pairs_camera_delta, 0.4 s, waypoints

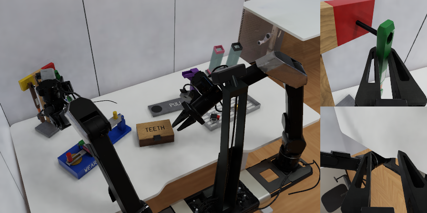R 63 70 1142, -74 65 20, 58 45 69, 33. L -384 -104 1225, -13 -63 77, 98 -19 1, 15. Camera 922, -1 -76 -65

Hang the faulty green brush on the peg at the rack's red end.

R: position x=+0 y=+0 z=+1 rotation rx=+0.0 ry=+0.3 rz=-0.2 grip=+1 | L: position x=-6 y=-1 z=+4 rotation rx=-0.5 ry=+0.7 rz=+0.3 grip=-15
